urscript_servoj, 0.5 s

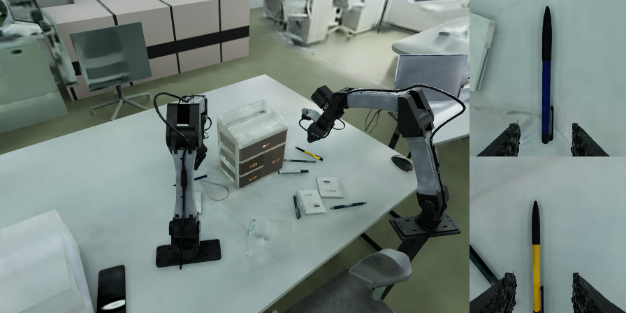R joints 31 124 104 -49 -3 -9, 429 -136 83, 28 23 -93, 63 -78 0, 41. L joints -9 123 101 -85 -7 -115, 343 369 68, -27 16 -95, 94 27 -22, 38. Camera -521 321 832, 76 -10 -65, -13 -99 0
servoj([0.5336, 2.1566, 1.8149, -0.8627, -0.0522, -0.1493]) # right
rq_move(144) # right
servoj([-0.1585, 2.1494, 1.7640, -1.4772, -0.1172, -2.0046]) # left
rq_move(153) # left

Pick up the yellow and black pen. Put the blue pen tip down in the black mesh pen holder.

servoj([0.5549, 2.3033, 1.7866, -0.7090, -0.0555, -0.1525]) # right
rq_move(166) # right
servoj([-0.1503, 2.1382, 1.5358, -1.2358, -0.1216, -1.9966]) # left
rq_move(187) # left
